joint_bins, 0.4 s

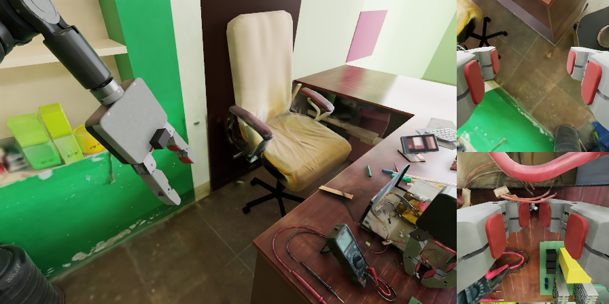R joints -48 49 -119 114 63 -123 -81, 354 -500 13, 1 0 -100, -82 -57 -1, 23. L joints -57 100 107 -48 -38 -93 -72, 501 125 215, 18 -33 -93, -93 24 -27, 106. Torso joints 34. Base. Camera 73 2 607, 82 0 -58, 0 -100 0

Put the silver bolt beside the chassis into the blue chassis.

128 128 128 128 128 128 128 61 128 128 128 128 128 128 128 255 128 128 128 128
